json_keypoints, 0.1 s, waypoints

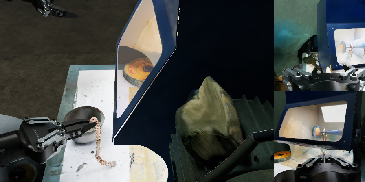R 341 -118 130, 87 48 -9, 48 -88 1, 6. L 305 212 220, 96 -13 -24, -14 -99 -1, 103. Camera 413 -590 546, 2 81 -59, 100 -3 0
{"right": {"points": [236.5, -175.8, 140.7, 334.9, -106.9, 130.0, 347.3, -129.3, 130.2]}, "left": {"points": [189.7, 227.8, 248.8, 296.5, 151.0, 218.8, 313.5, 273.2, 220.5]}}

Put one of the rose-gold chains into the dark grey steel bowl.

{"right": {"points": [242.1, -177.7, 188.7, 329.8, -97.0, 171.4, 342.1, -112.8, 171.6]}}
